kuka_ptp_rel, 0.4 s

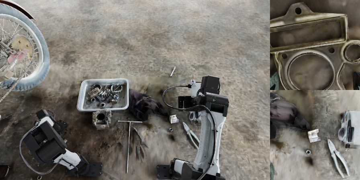R joints -12 77 97 -85 -7 -12, 270 -289 314, 45 3 -89, 3 -100 -2, 98. L joints 44 93 45 -34 -3 -21, 191 452 14, 7 14 -99, 91 -42 0, 86. Camera -89 -40 972, 55 3 -84, 4 -100 -1

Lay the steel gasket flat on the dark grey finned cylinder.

L: PTP_REL {A1 -3.68, A2 -9.50, A3 8.82, A4 -16.46, A5 0.24, A6 1.56}
L: GRIP(45.2)
